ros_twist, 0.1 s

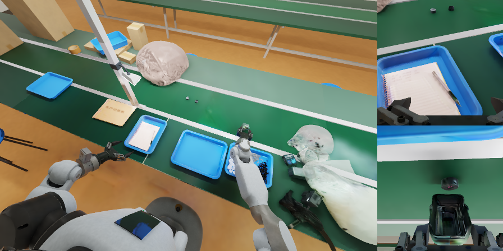R 761 -247 82, 88 -3 -47, 3 100 -1, 51. L 300 360 175, 79 -17 -58, -23 -97 -3, 102. Camera 171 -101 922, 46 23 -86, 42 -91 -2

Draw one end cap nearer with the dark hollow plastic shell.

right_twist: {linear: {x: 0.004, y: 0.002, z: 0.018}, angular: {x: 0.00, y: 0.00, z: 0.00}}
right_gripper: {position: 0.025}
left_twist: {linear: {x: 0.000, y: 0.000, z: 0.000}, angular: {x: 0.00, y: 0.00, z: 0.00}}
left_gripper: {position: 0.102}
